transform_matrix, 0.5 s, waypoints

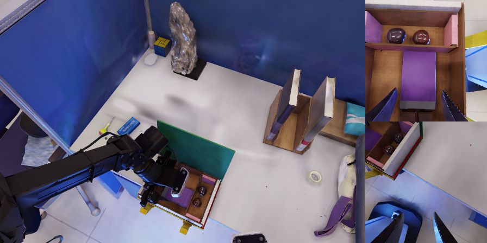R 210 -207 102, 55 19 -82, 33 -95 0, 40. L 339 6 43, -9 -52 -85, -99 16 1, 61. Camera 166 -77 747, 50 13 -86, 24 -97 0
right matrix: 0.770 0.327 0.548 0.210 0.267 -0.945 0.188 -0.207 0.579 0.002 -0.815 0.102; gripper: 0.040
left matrix: -0.127 -0.988 -0.091 0.339 -0.839 0.156 -0.522 0.006 0.529 0.010 -0.848 0.043; gripper: 0.061

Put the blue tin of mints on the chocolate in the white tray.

right matrix: 0.770 0.327 0.547 0.210 0.267 -0.945 0.188 -0.207 0.579 0.001 -0.815 0.102
left matrix: 0.073 -0.997 0.029 0.348 -0.854 -0.078 -0.514 0.055 0.515 0.013 -0.857 0.090
